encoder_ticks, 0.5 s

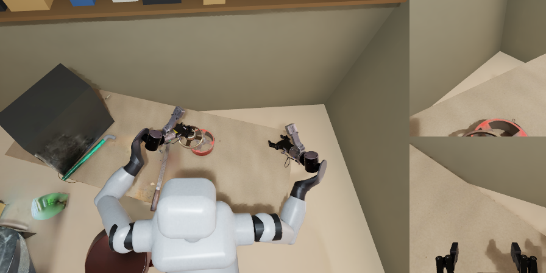R joints -1 29 34 -96 -8 40 67, 464 -439 140, 76 31 -58, 38 -93 0, 71. L joints -42 32 42 -99 -50 55 -4, 535 20 194, 55 -60 -58, -73 -69 1, 11. Camera -94 -35 1278, 47 -2 -88, -6 -100 -1
2040,2381,2433,953,1961,2501,2806,71,1573,2407,2531,917,1482,2672,2005,11

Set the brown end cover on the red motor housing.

2040,2381,2433,953,1961,2501,2806,71,1553,2384,2570,926,1477,2645,2017,0
